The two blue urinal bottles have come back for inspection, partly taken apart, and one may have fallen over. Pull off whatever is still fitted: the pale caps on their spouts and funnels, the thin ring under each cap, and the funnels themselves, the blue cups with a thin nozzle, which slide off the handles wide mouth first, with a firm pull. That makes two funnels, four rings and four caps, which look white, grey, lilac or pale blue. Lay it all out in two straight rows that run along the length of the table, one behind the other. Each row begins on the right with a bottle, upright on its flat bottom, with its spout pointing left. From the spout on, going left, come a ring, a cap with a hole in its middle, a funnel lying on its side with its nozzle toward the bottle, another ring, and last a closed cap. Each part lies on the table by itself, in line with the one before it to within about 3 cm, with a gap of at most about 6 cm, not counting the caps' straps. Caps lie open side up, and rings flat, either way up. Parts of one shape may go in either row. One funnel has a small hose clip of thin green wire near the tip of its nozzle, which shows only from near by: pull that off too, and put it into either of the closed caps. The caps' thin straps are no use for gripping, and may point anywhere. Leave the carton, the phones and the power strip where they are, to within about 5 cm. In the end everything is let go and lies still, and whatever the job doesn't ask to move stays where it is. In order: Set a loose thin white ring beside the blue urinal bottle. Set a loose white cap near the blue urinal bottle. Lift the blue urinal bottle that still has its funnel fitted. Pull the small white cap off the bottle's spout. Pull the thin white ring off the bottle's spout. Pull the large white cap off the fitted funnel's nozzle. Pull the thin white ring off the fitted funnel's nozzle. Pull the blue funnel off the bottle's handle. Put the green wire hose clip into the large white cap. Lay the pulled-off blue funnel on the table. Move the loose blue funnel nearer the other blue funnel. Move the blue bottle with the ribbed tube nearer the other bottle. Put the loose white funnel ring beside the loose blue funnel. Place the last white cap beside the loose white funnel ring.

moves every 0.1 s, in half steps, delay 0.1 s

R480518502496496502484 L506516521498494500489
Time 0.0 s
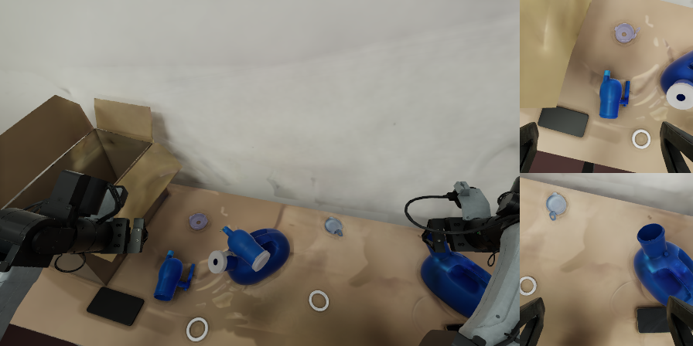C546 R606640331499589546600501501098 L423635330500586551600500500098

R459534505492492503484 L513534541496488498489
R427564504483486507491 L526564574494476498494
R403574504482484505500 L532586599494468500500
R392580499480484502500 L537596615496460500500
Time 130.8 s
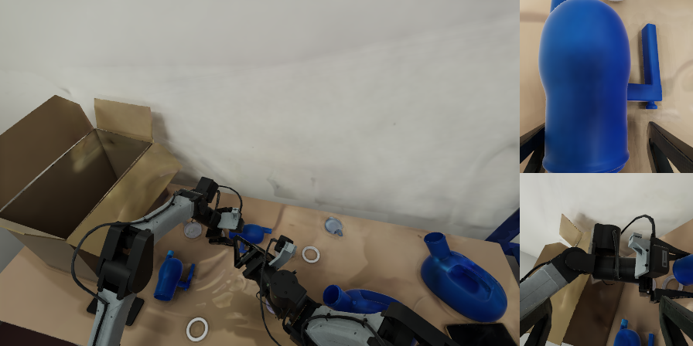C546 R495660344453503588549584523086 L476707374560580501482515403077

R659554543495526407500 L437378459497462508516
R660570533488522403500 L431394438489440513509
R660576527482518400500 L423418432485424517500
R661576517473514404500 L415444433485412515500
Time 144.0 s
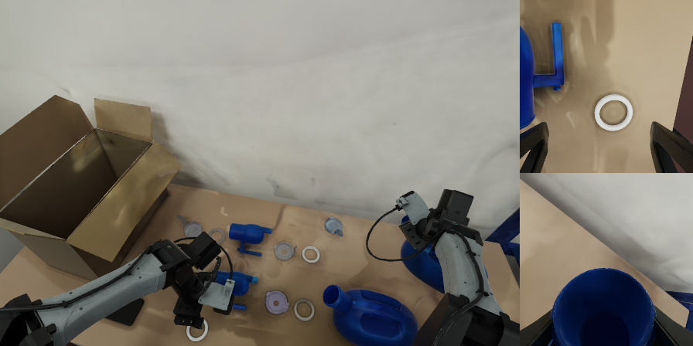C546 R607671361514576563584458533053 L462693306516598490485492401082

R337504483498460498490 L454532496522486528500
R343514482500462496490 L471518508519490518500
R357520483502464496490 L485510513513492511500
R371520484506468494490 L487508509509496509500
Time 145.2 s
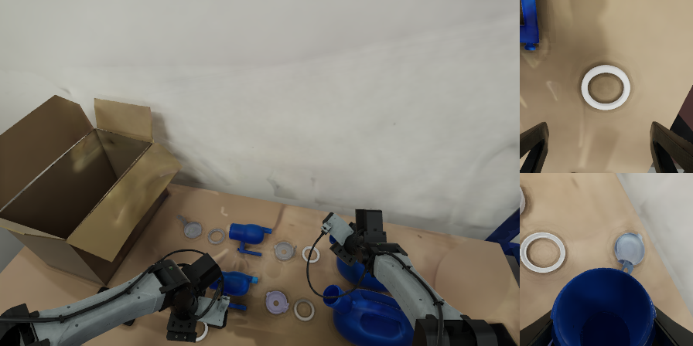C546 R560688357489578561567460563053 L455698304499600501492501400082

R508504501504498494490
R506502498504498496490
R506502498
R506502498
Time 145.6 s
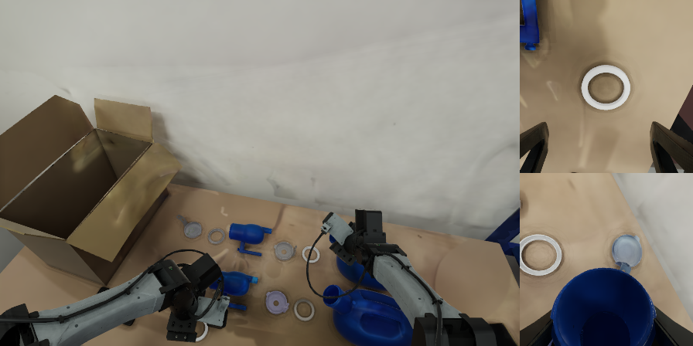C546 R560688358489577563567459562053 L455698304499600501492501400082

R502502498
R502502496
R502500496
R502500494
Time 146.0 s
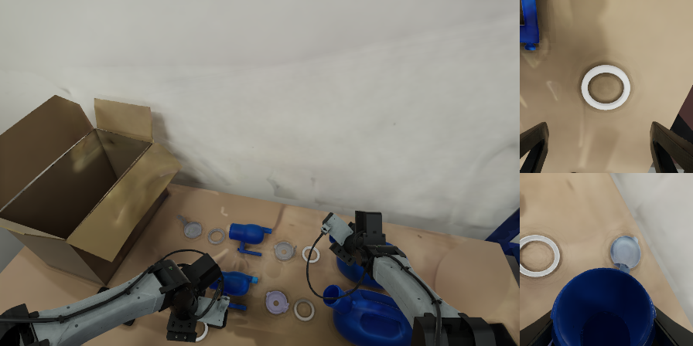C546 R560688359489576564566457562053 L455698304499600501492501400082

R502500494
R502500494
R502500496
R502500496
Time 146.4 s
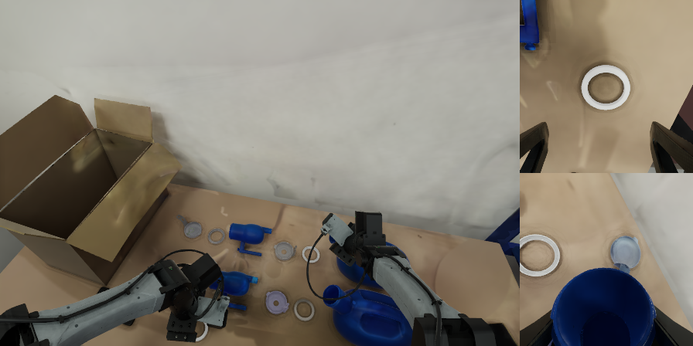C546 R560688358489576564565457562052 L455698304499600501492501400082

hold
hold
L504524496
L508548495500500498500
L510568495
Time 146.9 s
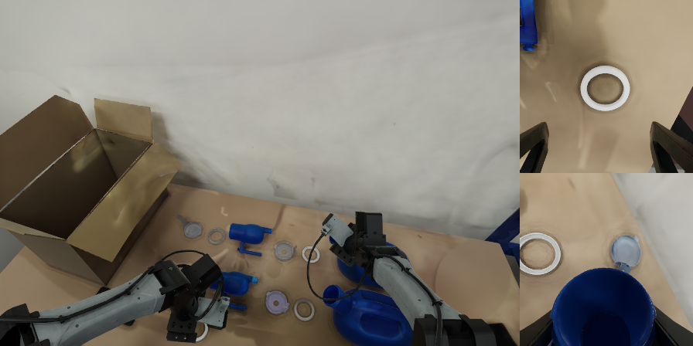C546 R560688358489576564565457563052 L455700303499600501492501400082

L514574499
L515564507
L515550509
L513534511502496496500
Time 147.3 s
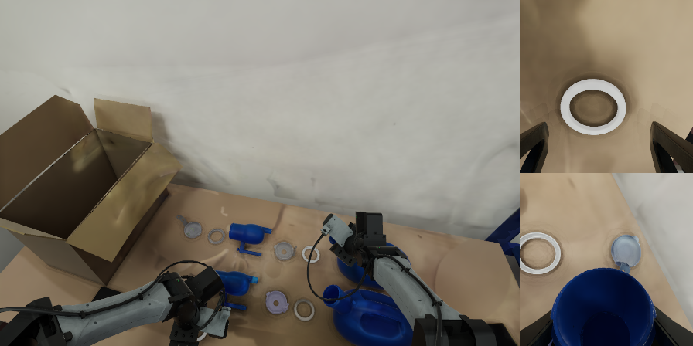C546 R561688358489576564565457563052 L455710301499600500491500400082

L509528509
L506526504
L502526502
L500522500
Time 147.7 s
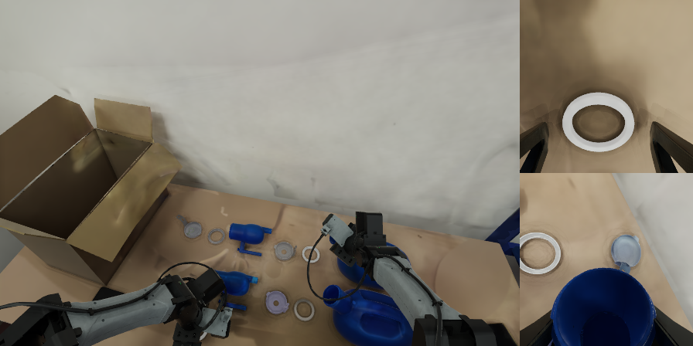C546 R561688358489576564565457563052 L456713302501600501491501400082

L500516500
L500512502
L500512502
L500512500
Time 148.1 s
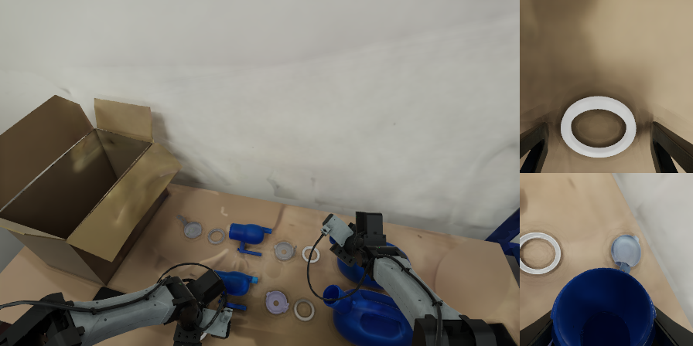C546 R561688358489576564565457563052 L456714302501600502491502400082

L498512500
L498508500
L498504500
hold
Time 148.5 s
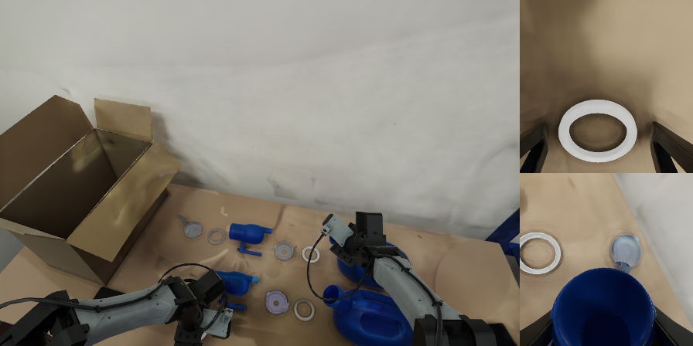C546 R561688358489576564565457563052 L456715302500600501492501400082

hold
L500500500
L500496500
L500496500500500502484
L500496500500500502484
L500496500500500502492
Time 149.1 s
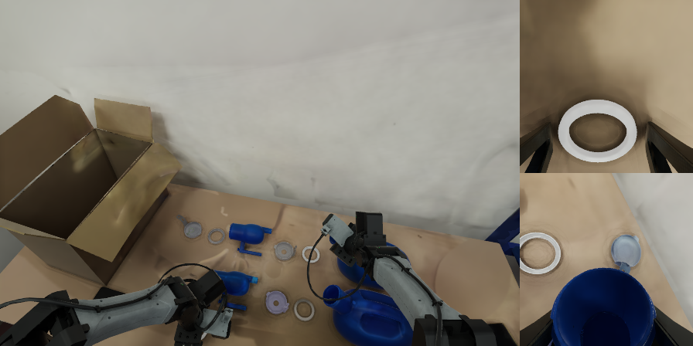C546 R561688358489576564565457563052 L456715302500600501492501400066

hold
hold
hold
L500496502500500500460
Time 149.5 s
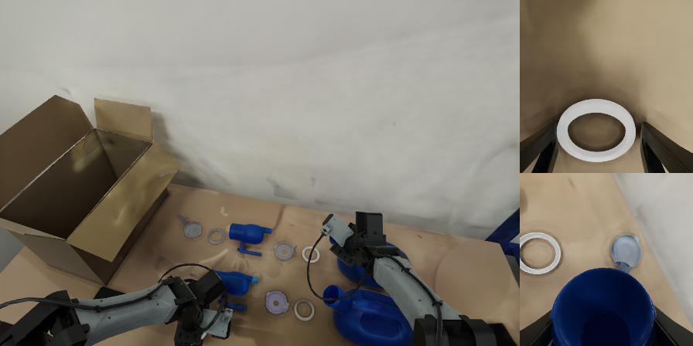C546 R561688358489576564565457563052 L456715302500600500492500400066

L502496504500500500460
L502498504502500500460
L502498504502500500460
L500498504502500500460
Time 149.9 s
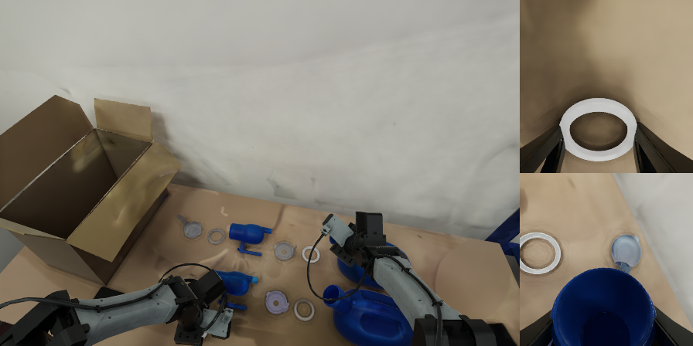C546 R561688358489576564565457563052 L456715302500600500492500400056

hold
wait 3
R500500500500500498522 L500472504500500498490
R500500500500500498522 L500446504
R500500500500500500520 L494430520495494492490
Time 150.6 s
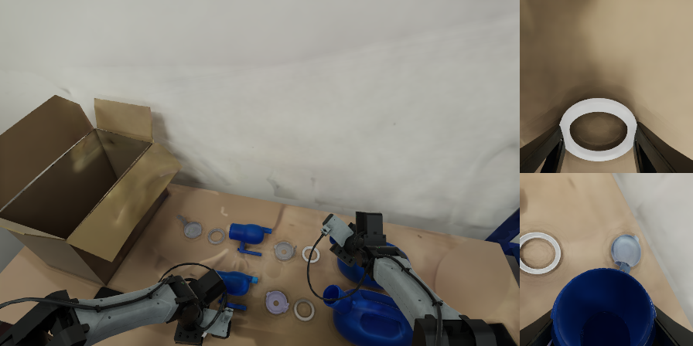C546 R561688358490577563565457563063 L456713302499600500492500400056

R498498502 L488426531491490487490
R499476488 L476430556483484483490
R502454472 L473436568478482478490
R503428464502502502500 L473442582480486474490
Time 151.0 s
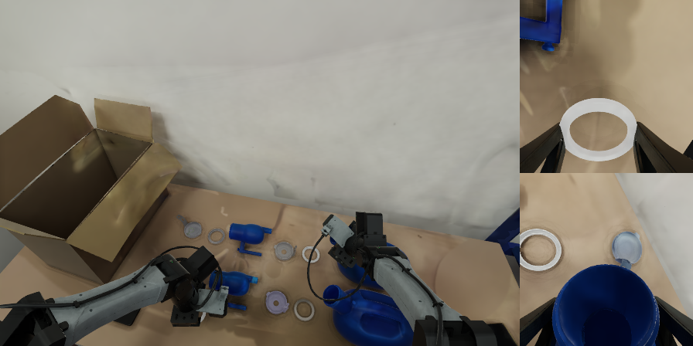C546 R561687356490577563565457562073 L453700314507600499504499400056

R503414464500504504500 L477454582482492475490
R497404492495514510514 L489486569490504477490
R495402512491526515514 L499512560500512478490
R483404543480546525508 L507546545506516480490
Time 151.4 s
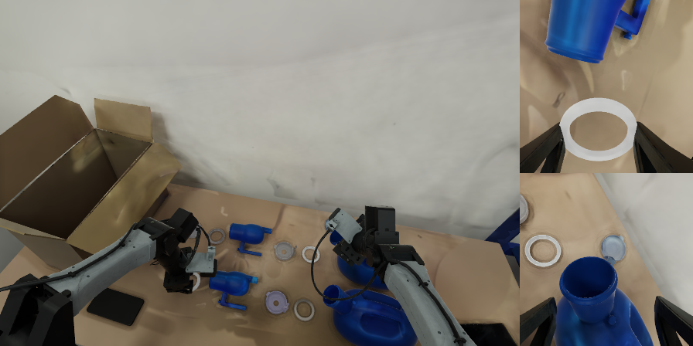C546 R562669355492574567569456557086 L449695329517599497510495401056

R471416560471564532500 L515566543514518481490
R455456561463574533500 L514580531513514483490
R456490547459584533500 L513586517509510487490
R457536531456592527500 L513568513507508489490
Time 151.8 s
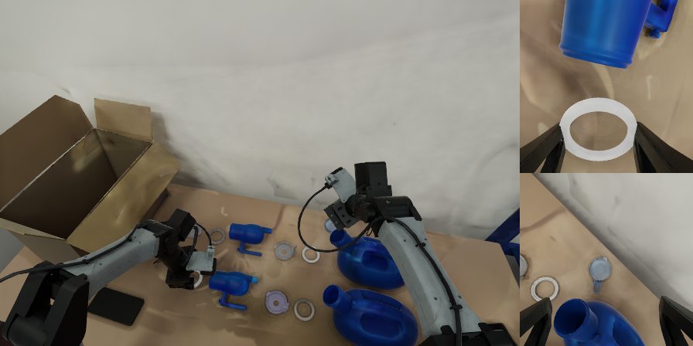C546 R556653367497577563586470542087 L449704333521598499505498400056

R458560527458598521500 L513550513505506490490
R460594521463602509500 L511528511505504490490
R465612517470606502500 L510518505503502490490
R479626512483608493500 L506512496501502492514
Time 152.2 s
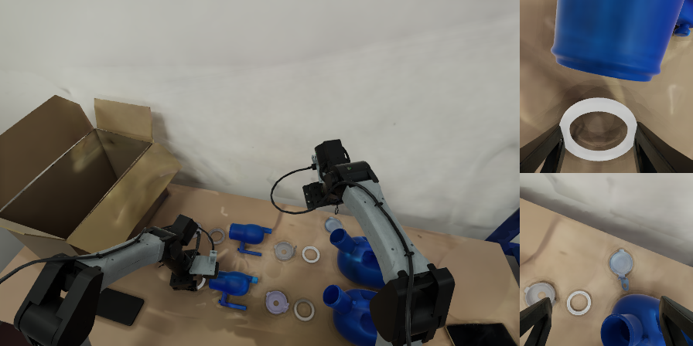C546 R545662375513589544599485502087 L450711336523597502503501400056

R491630513493610487500 L505512492498502494514
R509628513509608483500 L503510492496502494513
R521620518522606480500 L503510490496502494500
R539610517536602477500 L501508492496502496500
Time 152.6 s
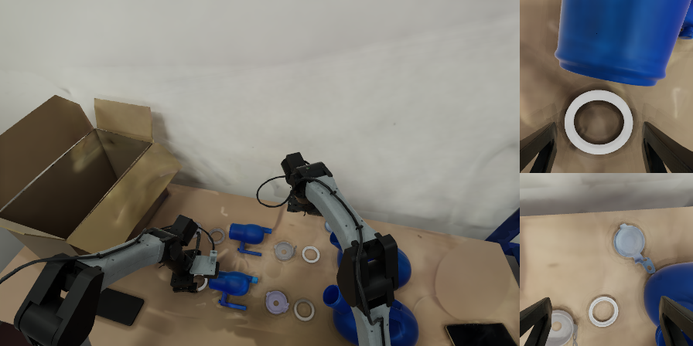C546 R543680378533590529590480461087 L451711336524597502503502400069

R548602522544598477500 L502506494
R558588523554590478500 L502504498
R567582519558584480500
R561566513550568482500
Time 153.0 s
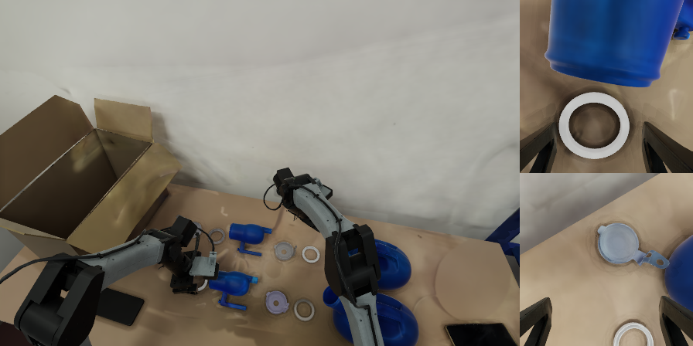C546 R548695381552582525562485423087 L451712335526597501502500400069

R557550513543554485500
R543532511531536486500
R530524504517522487500
R518520499509512489500
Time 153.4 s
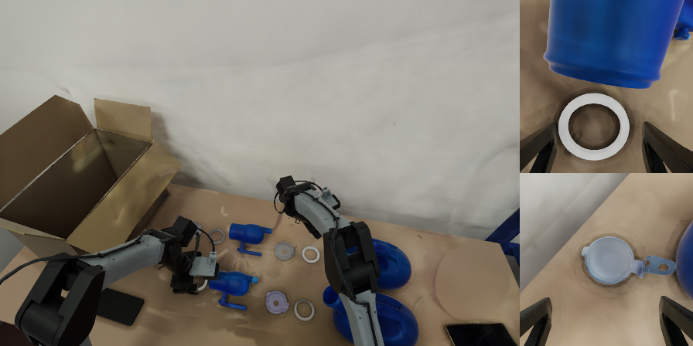C546 R554700383561575527539501408087 L451712335526597501502500400069

R512522495501506488500
R513522493499504490500
R513522491497504490500
R511522491495502490500
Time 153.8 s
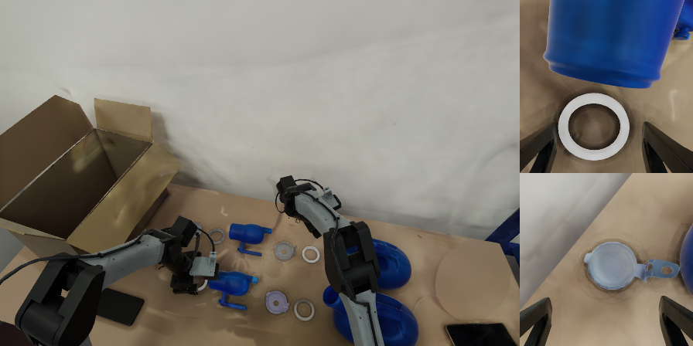C546 R555701383563573527537503407087 L451712335526597501502500400069

R507518492495502492500
R502510494
hold
R498494498
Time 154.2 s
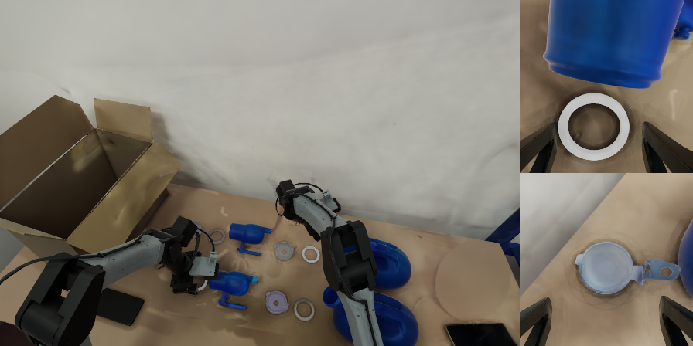C546 R556704383565571525536500407087 L451712335526597501502500400069

R498494500
R498494500
R498494502
R498494504
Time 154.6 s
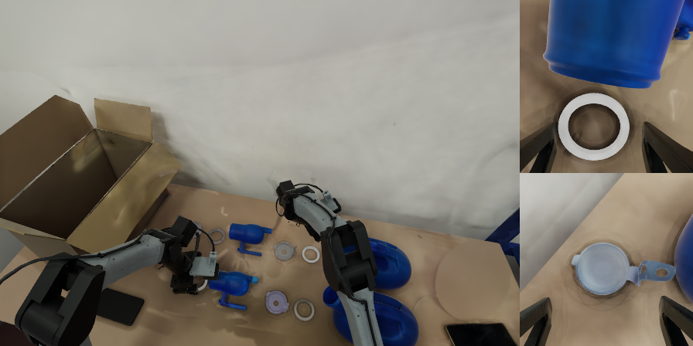C546 R557704382566571524536499407087 L451712335526597501502500400069

R498494504
R498496504
R498498504
hold
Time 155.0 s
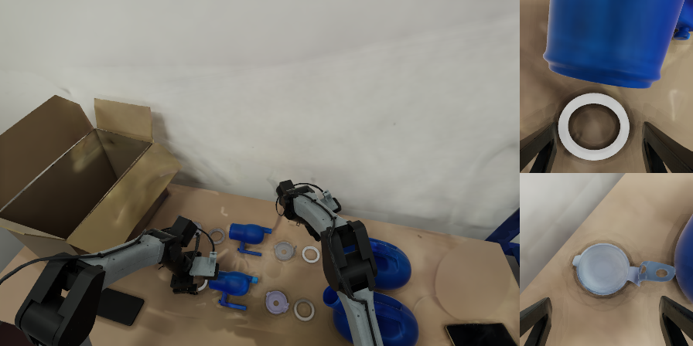C546 R557703382566571525536499407087 L451712335526597501502500400069

hold
hold
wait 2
R517514509 L496472500
R535528517502500502500 L494444500
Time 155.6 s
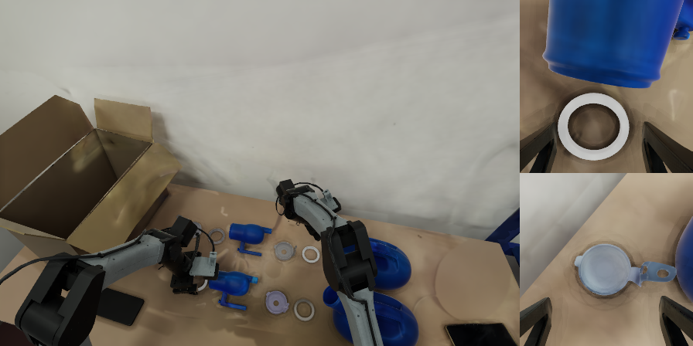C546 R556703383566571525536500407087 L451712335525597500502500400069

R546540524 L494422502
R554552522 L497402512506500496500
R545548518 L499416512510500497500
R529546512 L500442506508502497500
